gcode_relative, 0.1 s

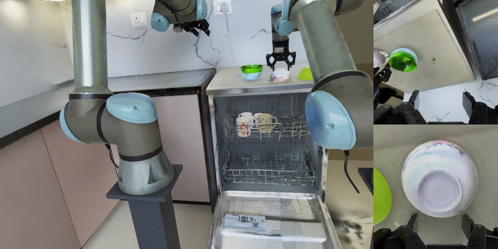R 874 -101 -601, 24 -3 -97, 14 99 0, 66. L 753 264 -365, 68 -36 -64, 47 88 0, 66. Camera -564 -4 -329, 90 28 -34, 25 -96 -12

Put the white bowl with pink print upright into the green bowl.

T1 G91 G1 X-12.0 Y3.6 Z0.7 A0.0 B0.0 C0.0 S66.1
T2 G91 G1 X0.0 Y0.0 Z0.0 A0.0 B0.0 C0.0 S66.0
